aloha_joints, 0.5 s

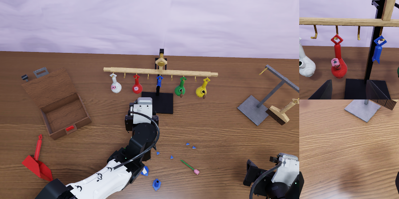R joints -18 24 28 -43 -5 -4, 203 -299 184, 76 -15 -63, -20 -98 0, 96. L joints -38 93 38 40 -36 -9, 400 74 201, 98 0 -20, 0 -100 1, 40. Camera 66 59 849, 47 -1 -88, 1 -100 2
[-0.661, 1.623, 0.662, 0.705, -0.627, -0.153, 0.41, -0.311, 0.426, 0.495, -0.747, -0.079, -0.065, 0.99]

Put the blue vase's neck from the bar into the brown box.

[-0.689, 1.783, 0.790, 0.811, -0.631, -0.094, 0.41, -0.311, 0.426, 0.495, -0.747, -0.079, -0.065, 0.99]
